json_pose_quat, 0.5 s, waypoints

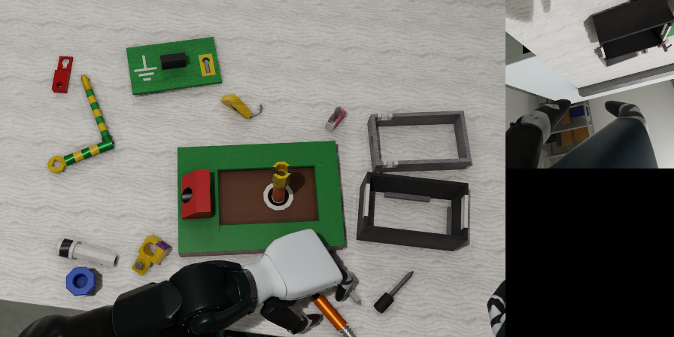R 362 -293 227, 79 -6 -61, 22 96 19, 38, tips -6 63 201, 0 116 198, -12 80 139, -35 88 135, -57 99 133. L 342 -88 47, -34 -36 -87, 72 -69 0, 32, tips -16 80 183, -7 165 173, 5 111 123, 28 117 119, 51 127 115. Camera 196 -3 1006, 33 5 -94, 14 -99 0
{"right": {"position": [0.362, -0.293, 0.227], "rotation": [0.439, 0.141, 0.886, 0.038], "gripper": 0.038, "thumb": [-0.006, 0.063, 0.201], "index": [0.000, 0.116, 0.198], "middle": [-0.012, 0.080, 0.139], "ring": [-0.035, 0.088, 0.135], "little": [-0.057, 0.099, 0.133]}, "left": {"position": [0.342, -0.088, 0.047], "rotation": [0.102, 0.889, 0.378, -0.237], "gripper": 0.032, "thumb": [-0.016, 0.080, 0.183], "index": [-0.007, 0.165, 0.173], "middle": [0.005, 0.111, 0.123], "ring": [0.028, 0.117, 0.119], "little": [0.051, 0.127, 0.115]}}

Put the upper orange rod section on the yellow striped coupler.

{"right": {"rotation": [0.440, 0.142, 0.886, 0.038], "gripper": 0.044, "thumb": [-0.006, 0.064, 0.201], "index": [0.000, 0.115, 0.198]}, "left": {"position": [0.339, -0.094, 0.020], "rotation": [0.117, 0.889, 0.380, -0.228], "gripper": 0.038}}
